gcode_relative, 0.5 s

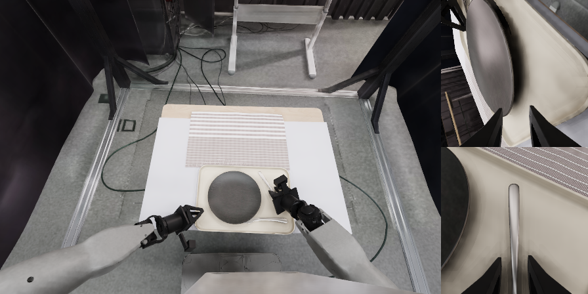R 399 -155 21, 63 33 -71, 47 -88 1, 25. L 311 135 55, 39 -73 -56, -26 49 -83, 25. Base. Head 0 64. Camera 161 59 875, 46 -1 -89, -1 -100 0

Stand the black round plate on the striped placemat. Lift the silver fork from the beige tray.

T1 G91 G1 X-1.1 Y6.4 Z17.8 A0.8 B-0.4 C0.4 S28.2
T2 G91 G1 X0.0 Y0.0 Z0.0 A0.0 B0.0 C0.0 S26.4
